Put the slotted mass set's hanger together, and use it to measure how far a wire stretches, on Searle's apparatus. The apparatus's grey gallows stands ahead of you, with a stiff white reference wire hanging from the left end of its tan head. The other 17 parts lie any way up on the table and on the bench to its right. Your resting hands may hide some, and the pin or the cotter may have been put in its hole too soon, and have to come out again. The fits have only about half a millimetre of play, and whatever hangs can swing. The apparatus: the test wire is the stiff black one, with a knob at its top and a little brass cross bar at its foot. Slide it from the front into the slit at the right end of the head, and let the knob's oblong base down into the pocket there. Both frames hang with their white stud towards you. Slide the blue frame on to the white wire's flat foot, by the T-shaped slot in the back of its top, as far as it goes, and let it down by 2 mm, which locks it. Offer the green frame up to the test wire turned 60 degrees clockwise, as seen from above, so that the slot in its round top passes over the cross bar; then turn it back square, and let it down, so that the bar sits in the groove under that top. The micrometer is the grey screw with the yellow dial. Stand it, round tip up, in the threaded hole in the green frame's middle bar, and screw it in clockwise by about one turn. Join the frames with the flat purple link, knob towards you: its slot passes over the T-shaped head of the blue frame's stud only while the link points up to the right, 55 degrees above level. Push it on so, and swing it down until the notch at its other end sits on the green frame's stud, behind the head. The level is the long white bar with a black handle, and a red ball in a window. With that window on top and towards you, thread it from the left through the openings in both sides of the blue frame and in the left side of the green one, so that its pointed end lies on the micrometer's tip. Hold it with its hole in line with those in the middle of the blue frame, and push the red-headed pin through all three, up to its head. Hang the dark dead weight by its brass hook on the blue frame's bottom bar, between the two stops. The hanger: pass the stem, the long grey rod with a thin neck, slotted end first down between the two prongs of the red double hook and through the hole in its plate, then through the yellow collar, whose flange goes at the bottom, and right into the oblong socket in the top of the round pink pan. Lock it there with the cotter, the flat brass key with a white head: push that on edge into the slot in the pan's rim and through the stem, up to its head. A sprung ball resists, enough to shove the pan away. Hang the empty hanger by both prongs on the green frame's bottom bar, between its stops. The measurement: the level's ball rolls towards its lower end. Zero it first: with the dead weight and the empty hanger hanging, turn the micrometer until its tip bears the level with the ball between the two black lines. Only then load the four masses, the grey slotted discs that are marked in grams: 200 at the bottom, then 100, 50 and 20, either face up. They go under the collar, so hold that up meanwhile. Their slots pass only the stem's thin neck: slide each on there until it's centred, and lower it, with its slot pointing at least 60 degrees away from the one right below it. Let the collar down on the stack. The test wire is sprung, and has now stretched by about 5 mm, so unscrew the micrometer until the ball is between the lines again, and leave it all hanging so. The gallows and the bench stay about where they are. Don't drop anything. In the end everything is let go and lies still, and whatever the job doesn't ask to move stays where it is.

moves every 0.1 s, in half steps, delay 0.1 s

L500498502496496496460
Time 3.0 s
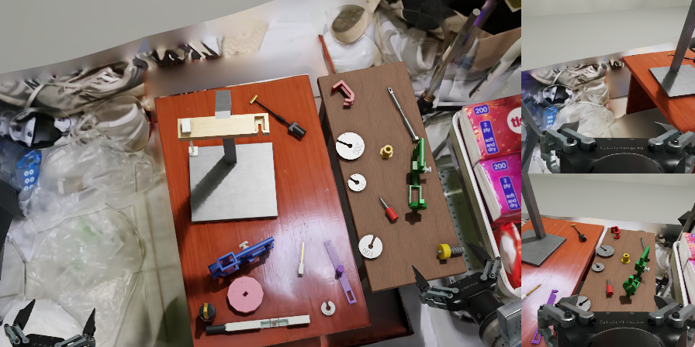C572 R579802311468560574592499540104e602722172 L421802290514557581599498485104e430722149

L500494502493492492460
L501484508491486487460
L503484510487484483463
L503478514487480481475
L503476514484478479486
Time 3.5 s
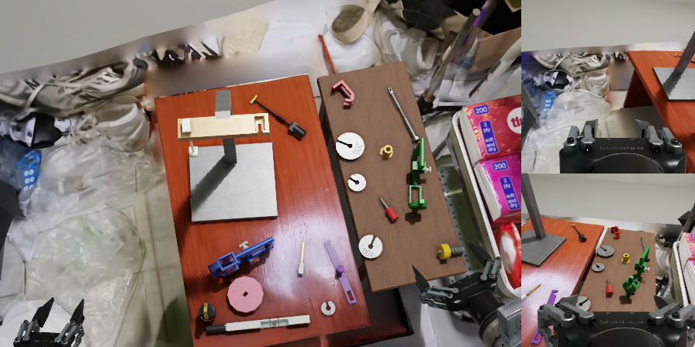C572 R579802311468560574592499540104e602722172 L421801291512563576599486496048e432725150

L507478514484476477500e503522516
L507478518484476477500e497524520
L515488513484478479500
L515488515486478479500
L521496509482478477500e413480520
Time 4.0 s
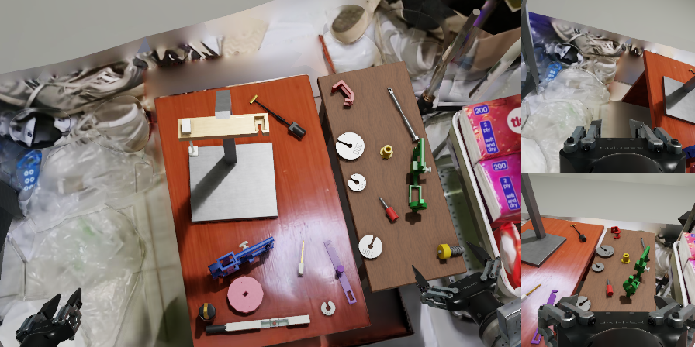C572 R579802311468560574592499540104e602722172 L423797293510572568592466522039e432730154

L521498509482478479500e432492527
L527500508484478479500
L527502510484478477500
L529502512486476477500e498532530
L527502512486476479500
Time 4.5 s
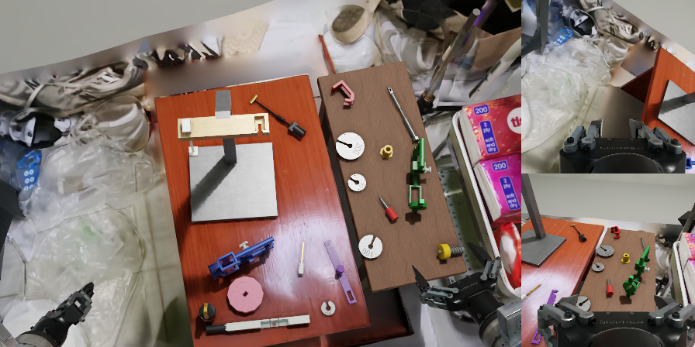C572 R579802311468560574592499540104e602722172 L429798295512580558575454547039e422732160

L531504508484476479500
L529502512486474477500e485522535
L533500512486472477500e466510535
L528506504483476481500
L537506507482476479500
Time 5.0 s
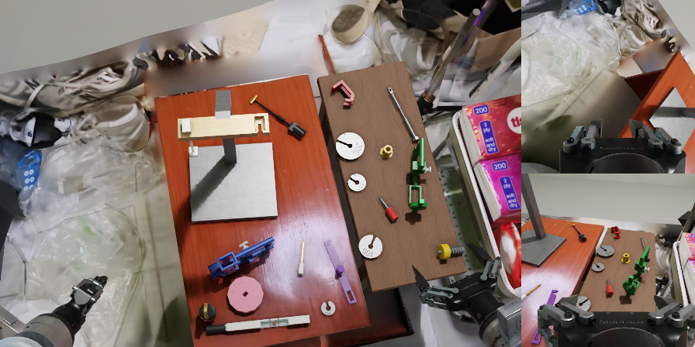C572 R579802311468560574592499540104e602722172 L436799296516586549551450570039e421739168

L535506511484474479500e507530538
L541506511484472479500e505526538
L541510507483474481500
L549512512484474479500
L553514516484474477500
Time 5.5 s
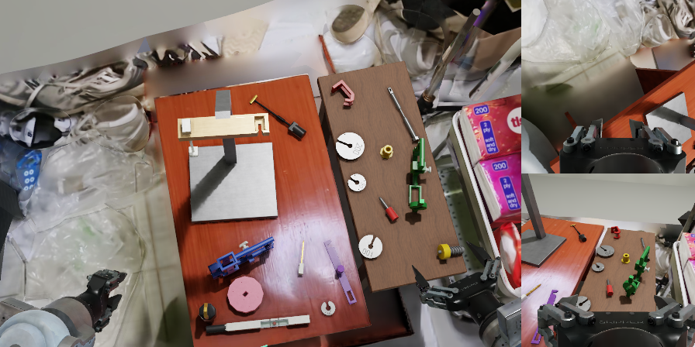C572 R579802311468560574592499540104e602722172 L445801298521589540523456587039e424746178

L559516516482474477500e499522546
L559516518482474479500e485516547
L559520516481476481500
L568522519480476479500
L570522523482474479500e509520545
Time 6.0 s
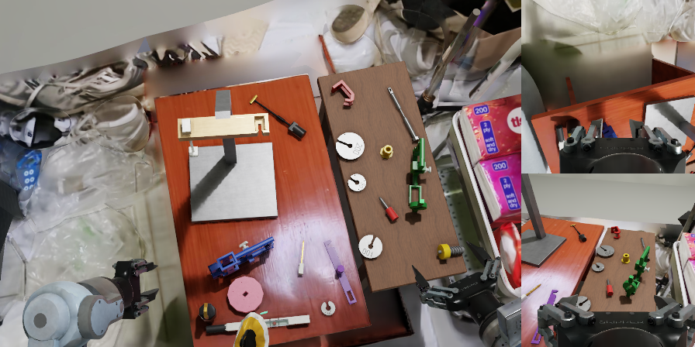C572 R579802311468560574592499540104e602722172 L459806301529590531492470595039e428753189

L568524523482474479500e497512542
L539518511489488489500
L541514513491488489500
L547516515489482487500e498506528
L547516513487484487500e484502529
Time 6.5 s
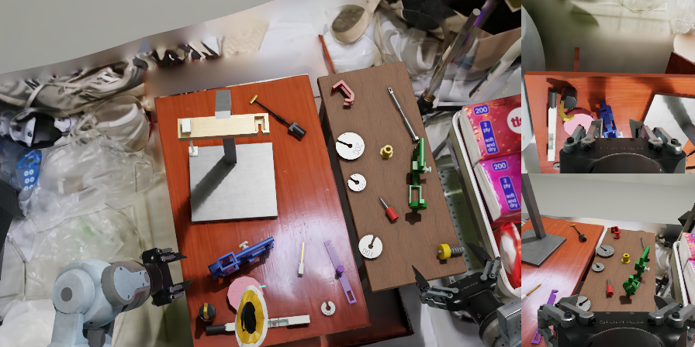C572 R579802311468560574592499540104e602722172 L473810306537589527471484594039e432757197

L531516508489490491500
L529512510493490490500
L527508508493490492500e497502514
L523506506494492494500e485498515
L512506505496496496500
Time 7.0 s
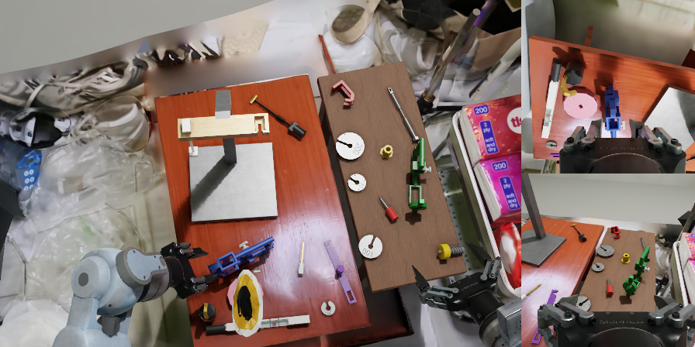C572 R579802311468560574592499540104e602722172 L481813308542588524460494592039e431758202

L512506503498496496500
L514506505498494496500
L516506505496494496500e497500510
L514506505496496496500e493500513
L504502504
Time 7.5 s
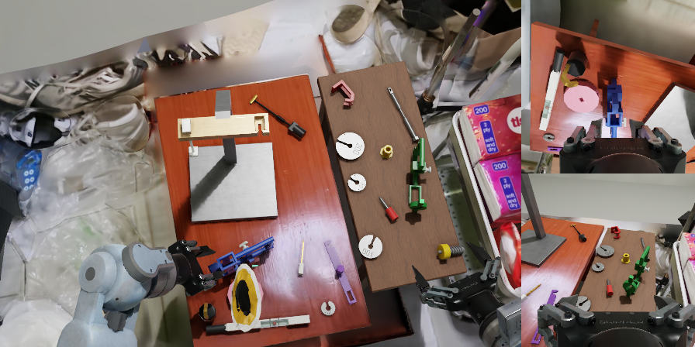C572 R579802311468560574592499540104e602722172 L484814309544587523456498590039e431758204

hold
hold
hold
L510512501
L516522505500500498500
L518524503
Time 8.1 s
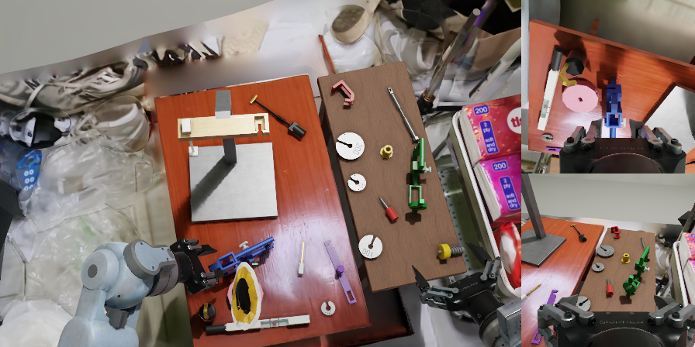C572 R579802311468560574592499540104e602722172 L485816310544587523456499590039e431758205

L508514501
L508512501
L508512503
L510514503e496500504
L508512505e494500506
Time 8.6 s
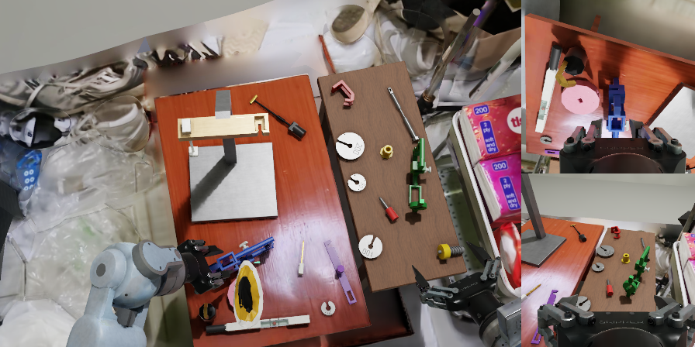C572 R579802311468560574592499540104e602722172 L488820310545587523456499590039e433759205

L506514504
L506514504
L506508502
hold
hold
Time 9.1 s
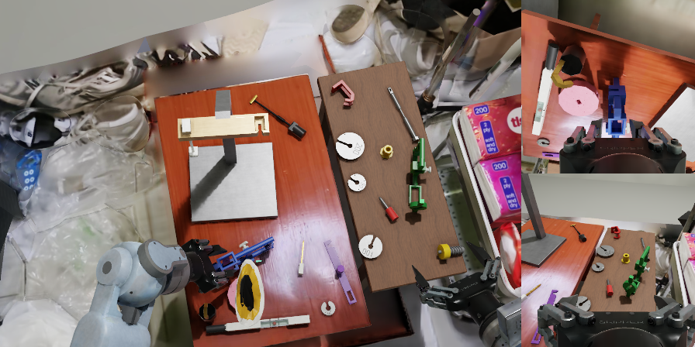C572 R579802311468560574592499540104e602722172 L489822311544587522456500590039e433759206

hold
L500500500500500498461
L500500500500500498461
L498500500500498500473
L500500500500500500477
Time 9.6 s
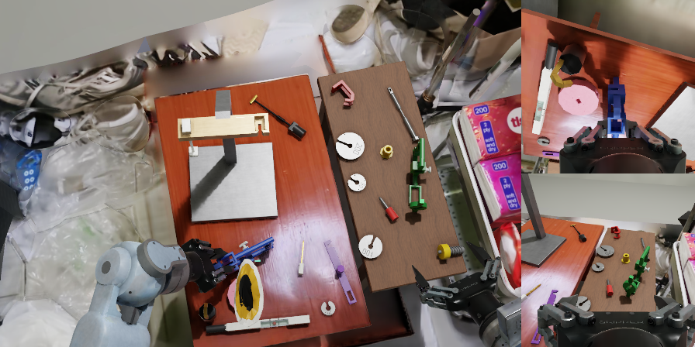C572 R579802311468560574592499540104e602722172 L489822311545586522456500590024e433759206

L500500500500500500477
L500500500500500500477
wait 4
R484490505502496502460 L500482500
R469482510502492504460 L500462500
R447468516504486506460 L496448504506504502490
R437462519507482508460 L492446505510508503490
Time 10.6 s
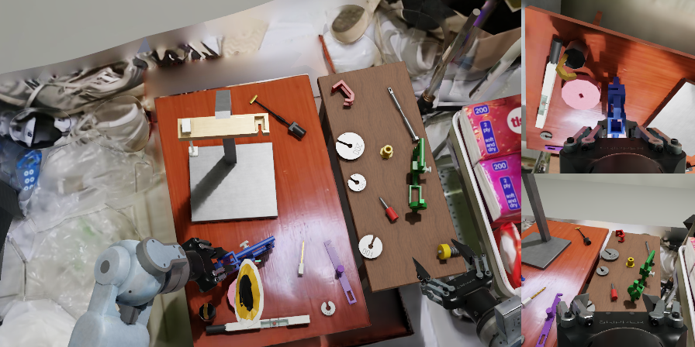C572 R576800312465559573590500543069e603722173 L490818311545586523456500590024e432759206

R449470516506486506460 L492458503508508501490
R451470518504486506469 L490472505512510503490
R441466518505484508484 L486480505517514507490
R436458523507482508495 L484484503517516509490
R457474511504488506500 L488490501510510505490
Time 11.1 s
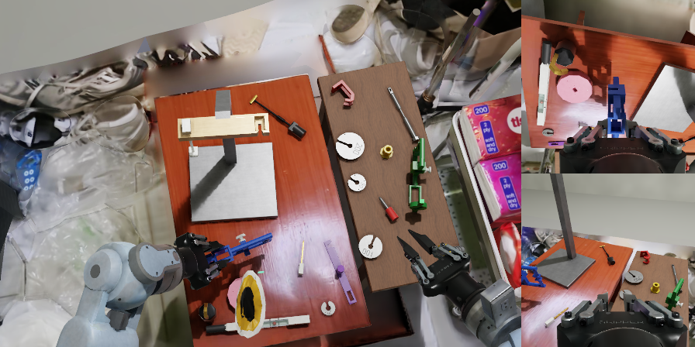C572 R560791317450552569582503557021e607725178 L487809312544585528467486593024e427757205

R457472513504490506500 L488490501512510505490
R445468516504486506500 L486486503517514507490
R433458521509482507500 L484484501517516507490
R457472513506488506500 L488490501510510505490
R457474511504488506500 L488490501510510505490
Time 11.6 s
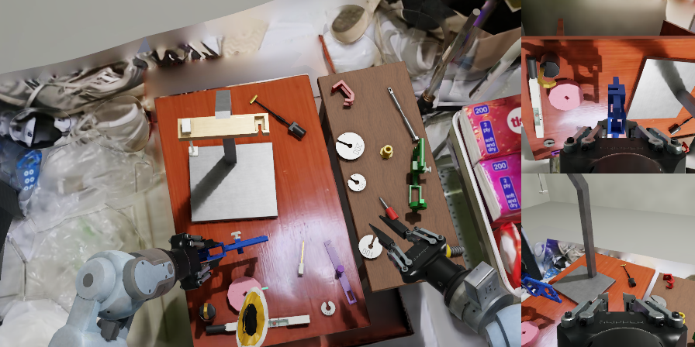C572 R549784321441547566576504565021e610728184 L485806313544584533477475594024e422755203

R445468516504484506500 L486486503517514507490
R435460521507482508500 L482486503519516507490
R457472513504488506500 L488490501510510505490
R457474511504488506500 L488490501510508505490
R445470514504486506500 L488488503517514507490
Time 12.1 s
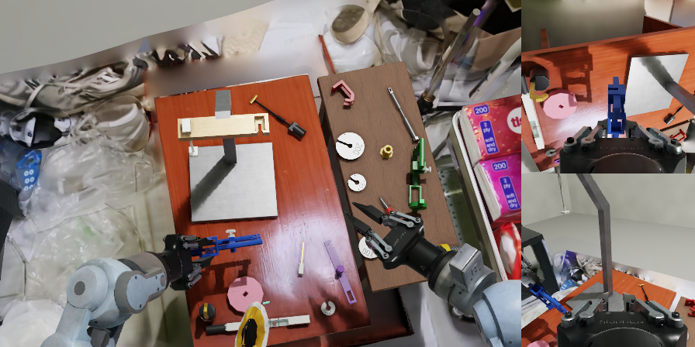C572 R537777324431541560567505574021e612732192 L482803314544581538488463592024e418752200

R437464521507484508500 L484488501517516507490
R459474513504488506500 L488492501510510505490
R461476513502488504500 L488492503512510505490
R447472516504484506500 L488490505517514507490
R437462521507482508500 L484490503517516507490
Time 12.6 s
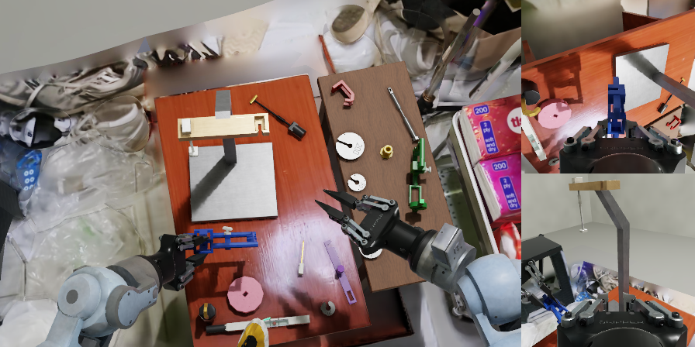C572 R524770328423535553558505582021e613737202 L480801315545578544501451587024e413749198

R461476513504490504500 L490492501510510505490
R461476513504490504500 L490496501510510505490
R447470514504484506500 L492492503514514505490
R437462521507482508500 L486494503517516507490
R461478515504490506500 L488496501510510505490
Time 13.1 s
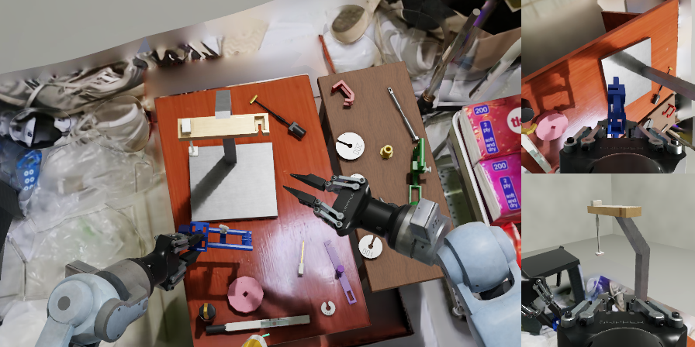C572 R511761332415529543546504589021e611743215 L478798316547574548514440579024e408745196

R459478513502490506500 L490498501510510505490
R447470514504484506500 L490496505515514507490
R437460521507482508500 L488498503517516507490
R461476515502490504500 L492500501510510505490
R457482513502490504500 L490502499510512505490
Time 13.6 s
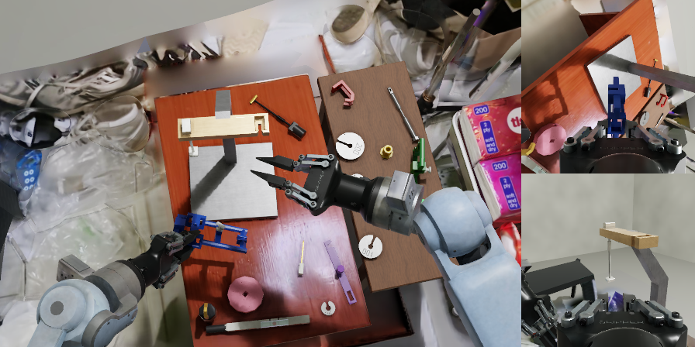C572 R499754336409523534535502594021e608747229 L476797317549570551525432569024e403742194

R445480514504488506500 L492496503516516505490
R443476518504488506500 L488502501515514507490
R465486513502492504500 L492502501508508505490
R471498512 L492500503510512505490
R469506508 L494500502514516505490
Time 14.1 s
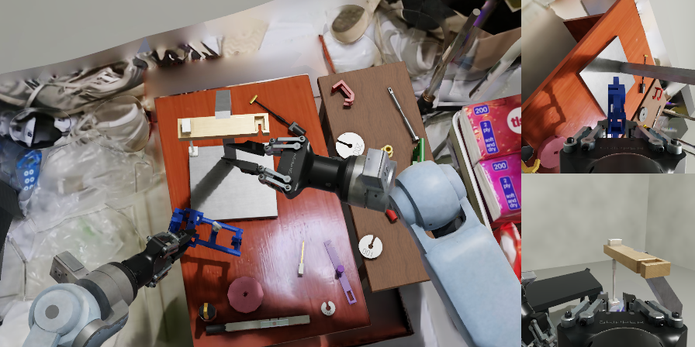C572 R488749339405518527528501596021e602751239 L475796317552566554535426557024e400738193

R469504508 L490502503515514507490
R480504505 L494502500510510505490
R492504503 L494500500514516505490
R498502502 L490498505521524509490
L486500507523526510490
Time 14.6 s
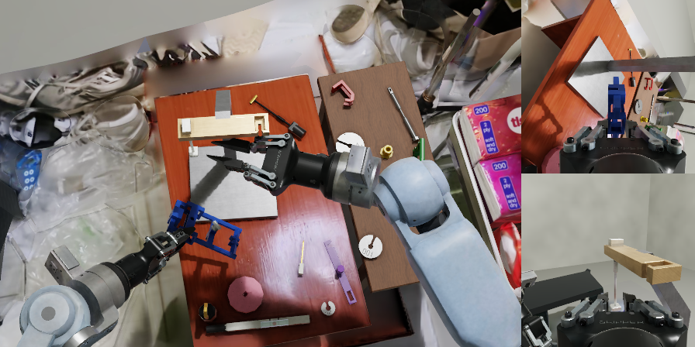C572 R483750340405518527527501596021e599752242 L473795318557561555546421540024e396735194

L489496509525526510490e458464525
L490500505515514507490e460464525
L490500503513514507490
L498492504519520507490
L492494507514516505490
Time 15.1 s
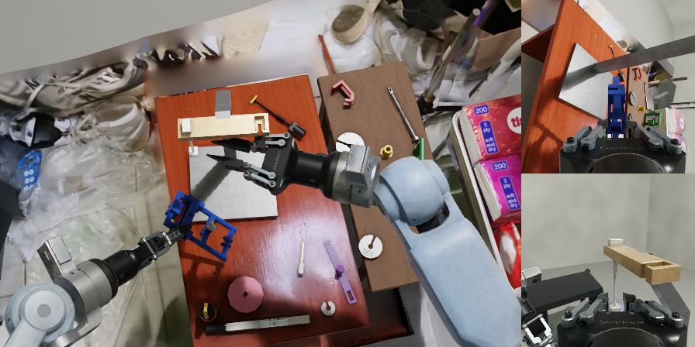C572 R483750340405518527527501596021e599752242 L472794320563555555557419516024e389729198

L494500502506508502490e477478520
L496502500e481480515
hold
hold
hold
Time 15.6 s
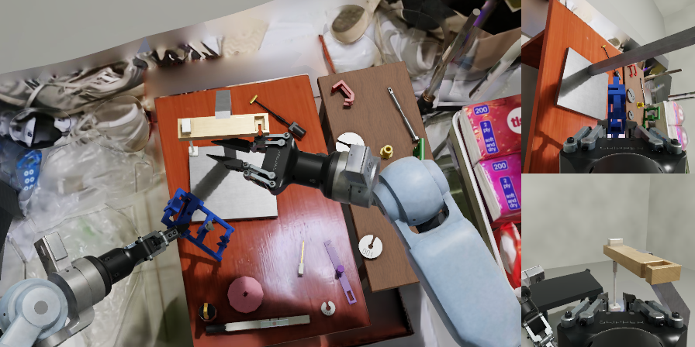C572 R483750340405518527527501596021e599752242 L471794320565554554559420509024e386726201

hold
L496492506510510505490
L495488510521522509490
L491488513525526510490
L489488513525526510490e475472540
L491486513523528510490e473468544
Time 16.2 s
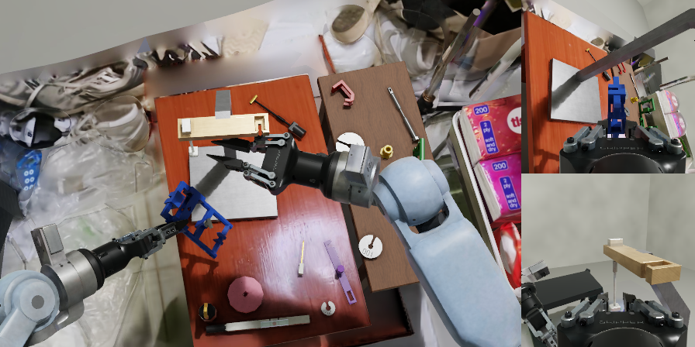C572 R483750340405518527527501596021e599752242 L471791322570549551563423487024e384724205

L489486515523528510490
L493484515525526508490
L493484515525526510490
L495482514525526510490e489486537
L495478516525526510490e489484539
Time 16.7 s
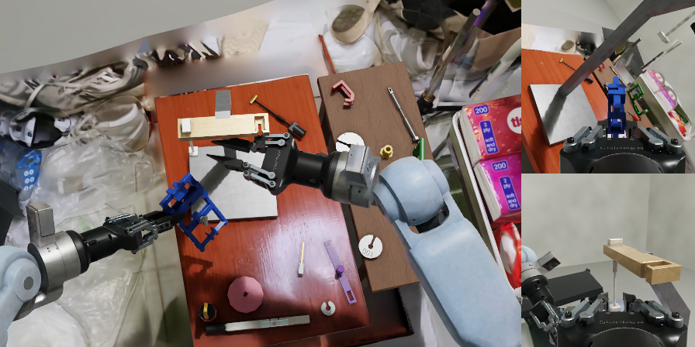C572 R483750340405518527527501596021e599752242 L470786324579544543561435455024e380720213

L495480512525528510490
L497478514525528508490
L499478514525526508490
L503478514525526508490
L505476512525526510490
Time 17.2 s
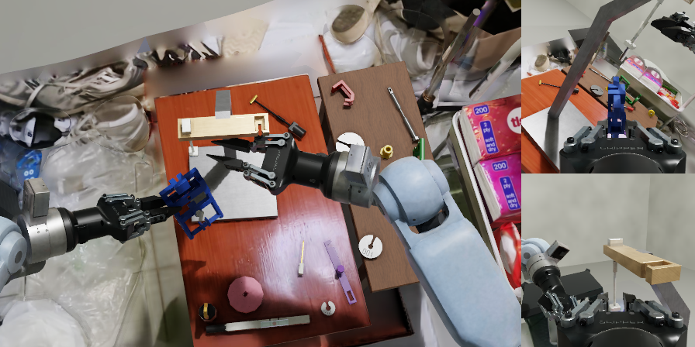C572 R483750340405518527527501596021e599752242 L469781326585543531550453428024e379718222

L505474512525528510490
L507472510525528508490
L507474512525526508490
L509474509525528508490
L511472509525528508490
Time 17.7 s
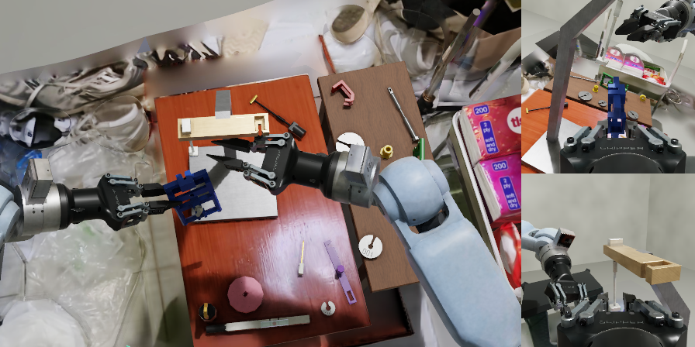C572 R483750340405518527527501596021e599752242 L471775327588544519532475409024e380717230

L509472511525526508490
L509472509525528508490
L509476511523524508490
L507480514519518507490
L505490512510510503490
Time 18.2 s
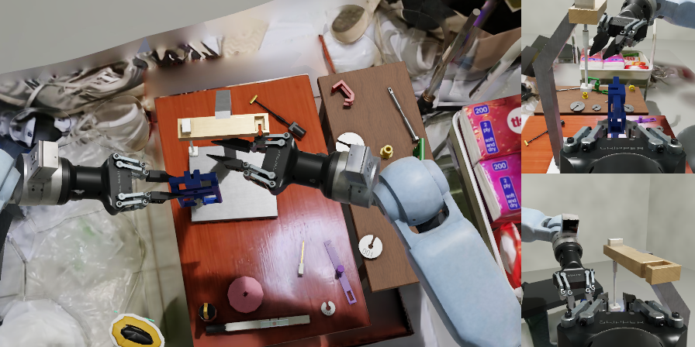C572 R483750340405518527527501596021e599752242 L472768329587548508510497401024e381717238

L501496516
L501500516
L501500518502502500490
L501500516
L499502510
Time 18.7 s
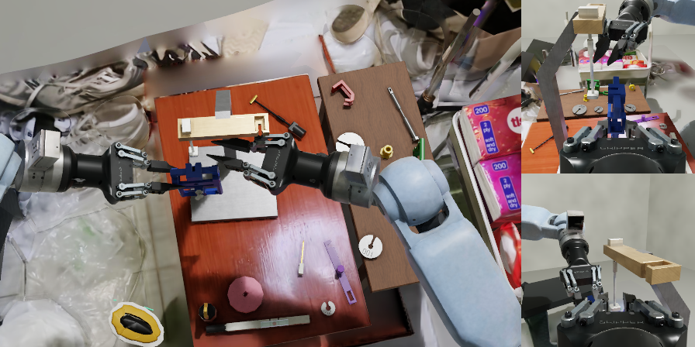C572 R483750340405518527527501596021e599752242 L473767333587548506507500400024e383718242

L500502504
hold
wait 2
L502500506500500502490
L501500512500502504490
L501498510
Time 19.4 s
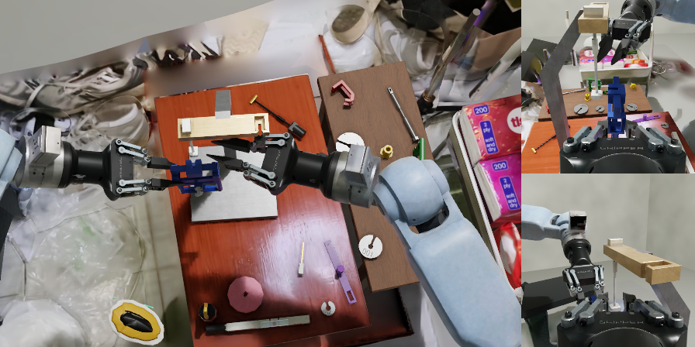C572 R483750340405518527527501596021e599752242 L472768334587549506506501400024e383718244

L500500504
hold
hold
R486504503
R475506508
R470504506
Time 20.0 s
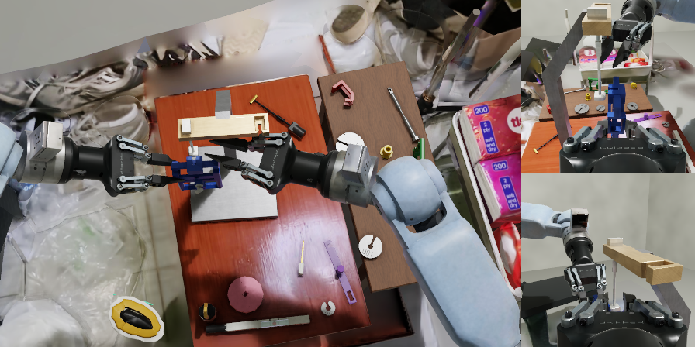C572 R481751341405518527527501596021e598753242 L473767335587550505506501400024e384718245

R477504508
R480504505
R490502503
R492502503
R488502505
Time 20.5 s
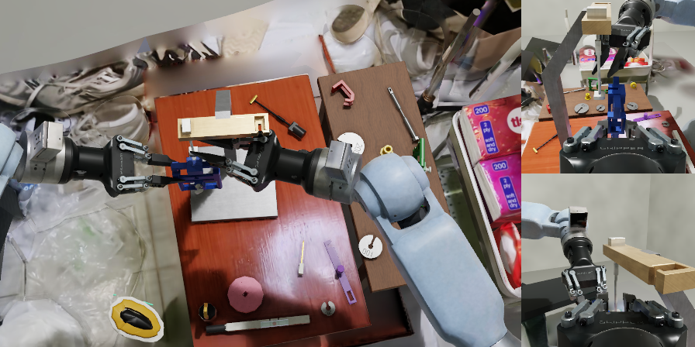C572 R476751342405518527527501596021e594754245 L473767335587550505506501400024e384718245

R484502503
R486502503
R490504503
R494502502
hold
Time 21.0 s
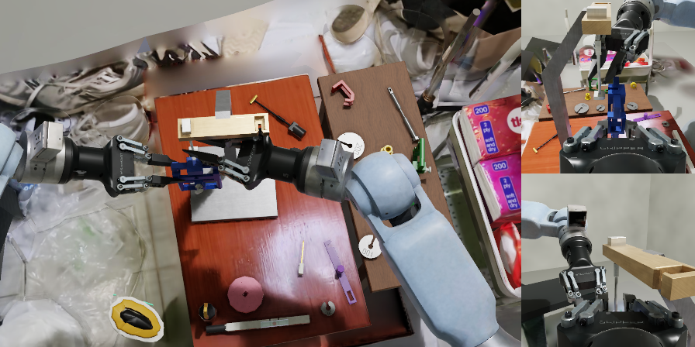C572 R473752343405518527527501596021e592754246 L473767335587550505506501400024e384718245

hold
hold
R500500500500500500487
R500500500500500500487
R500500500500500500492
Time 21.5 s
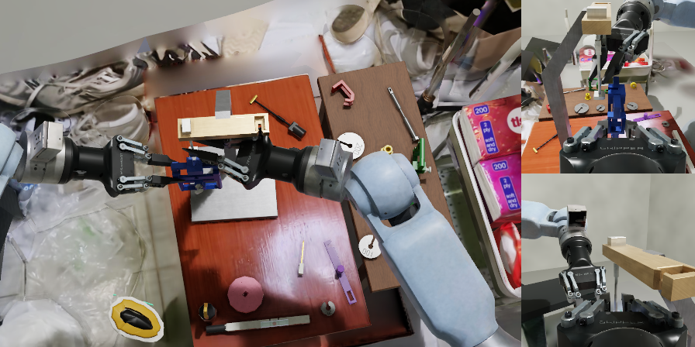C572 R473752343405518527527501596012e592755246 L473767335587550505506501400024e384718245

hold
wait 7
L498500502
L498500502500498502490
hold
hold
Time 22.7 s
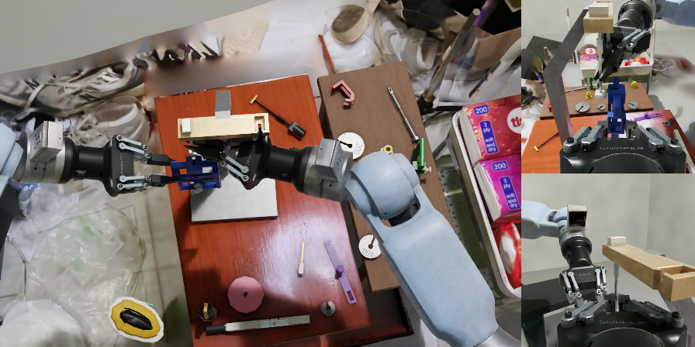C572 R473752343405518527527501596006e592755246 L472768335586550506506501400024e384718245

hold
hold
hold
L498498500500500498490
hold
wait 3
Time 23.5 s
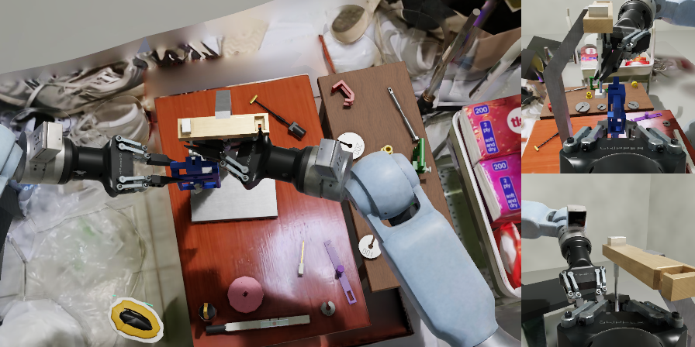C572 R473752343405518527527501596006e592755246 L472768335586550506507501400024e384718245

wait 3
L500500504
L501500510
L501500514
L501500514
L501502514
L501500514e501490518
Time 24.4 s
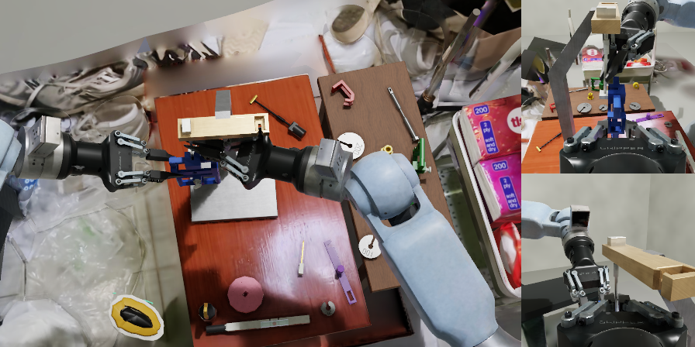C572 R473752343405518527527501596006e592755246 L472767337587550506507501400024e384718246

L501500512e499486518
L499500514
L499500516
L501500514
L501500510
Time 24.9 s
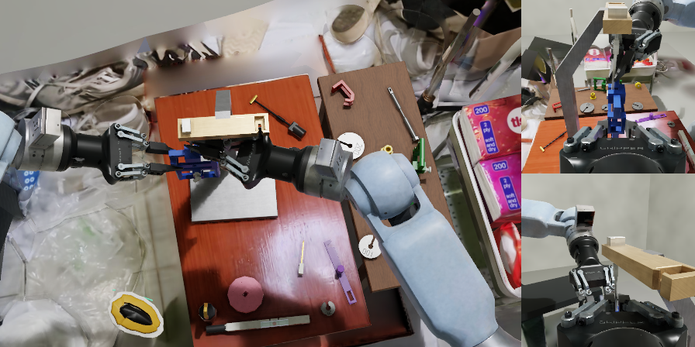C572 R473752343405518527528501596006e592755246 L472767340587550506506500400024e385717249

L501500508
L500500506
L500500506
L498500506
L498500506
L500500506
L500500504
L500502504
L500504504500500498490
L500504504
L500504504
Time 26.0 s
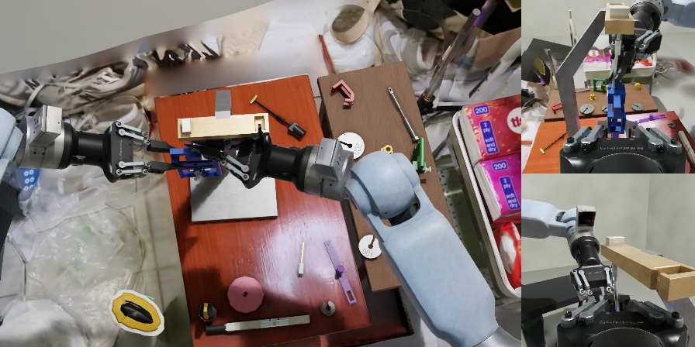C572 R474752344405518527528501596007e592755246 L472767341587549505505501400024e386717250

L500504502
L500504502
L498504502
L500504502
L500504502
L498504502
R500500498500498500514 L498504504
R500500498500498500514 L500504504
R500500500500500500509 L500504502
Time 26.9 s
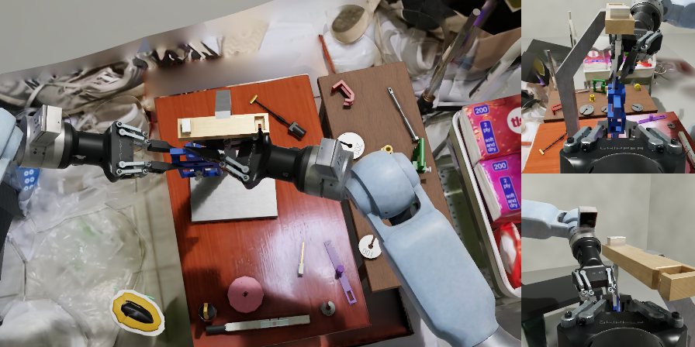C572 R473752343405518526527501596014e592755246 L472767341587549505505500400024e386717251

R502500506 L498504502
R505500508 L498504502
R505500508 L498504502
R505500508 L498504502
R505498508 L498504502
R502498506
R502500504
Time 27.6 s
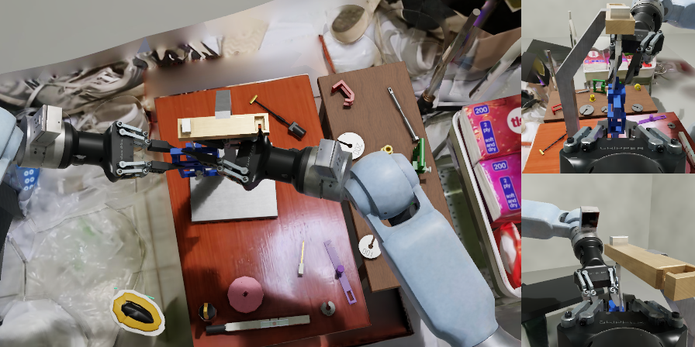C572 R473752343405518526527501596019e592754247 L472767341587549505505501400024e386717251

R502500504
R502500504
R502500504
R502500504
R502500504
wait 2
L498502502498498502515
L498502502498498502515
L500502500500500502513
L500500496500502500505
L502500496
L502500496
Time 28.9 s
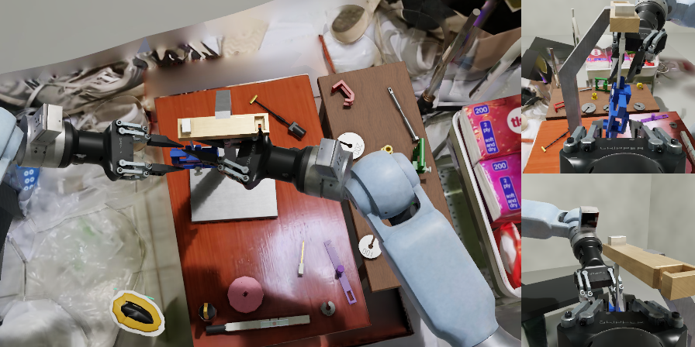C572 R473752343405518526527501596019e592754247 L472768342587549506507500400038e386717251

L502498496
L502498496
L504498496
L504498496
L504498496
